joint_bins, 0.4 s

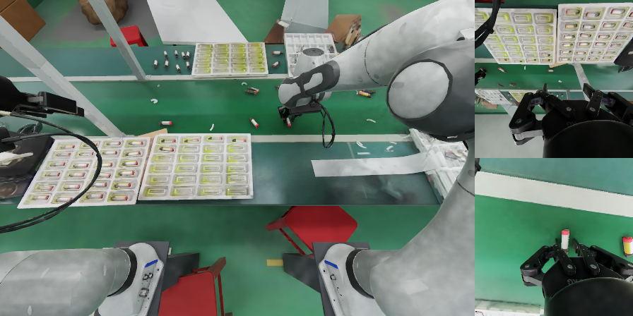R joints 7 38 3 -105 -4 142 7, 632 -246 18, -1 0 -100, -12 99 0, 37. L joints 2 -62 9 -160 6 125 7, 348 424 393, 46 1 -89, -1 100 1, 88. Camera 63 -2 708, 45 2 -89, 0 -100 -2

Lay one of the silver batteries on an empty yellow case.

128 131 128 129 128 130 128 0 128 128 128 128 128 128 128 255
